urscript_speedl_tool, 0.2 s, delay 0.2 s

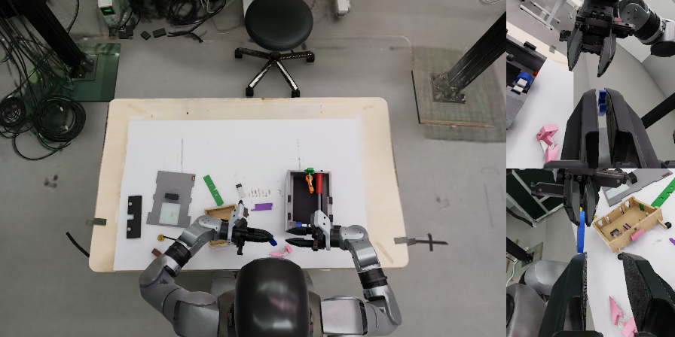R 109 964 118, -95 29 8, 21 45 87, 24. L 51 953 117, 99 4 -13, -8 -59 -80, 5. Camera 1115, 1 95 31, 100 -1 0

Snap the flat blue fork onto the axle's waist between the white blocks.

speedl(in_tool([-0.014, -0.022, -0.002, 0.04, -0.02, 0.08]), a=5) # right
rq_move(181) # right
speedl(in_tool([-0.003, 0.007, 0.006, -0.08, -0.05, 0.07]), a=5) # left
rq_move(255) # left
